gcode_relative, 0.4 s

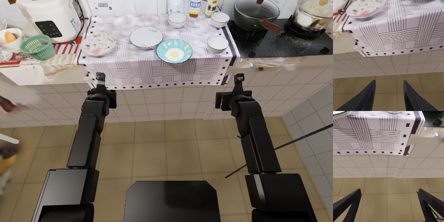R 588 -234 51, 79 -3 -62, 2 -100 6, 88. L 607 283 53, 83 11 -55, 1 -98 -17, 42. Base. Camera 219 27 572, 49 0 -87, 0 -100 -1

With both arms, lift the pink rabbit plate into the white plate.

T1 G91 G1 X-17.1 Y53.8 Z9.9 A6.2 B4.1 C1.8 S75.1
T2 G91 G1 X0.0 Y0.0 Z0.0 A0.0 B0.0 C0.0 S39.7
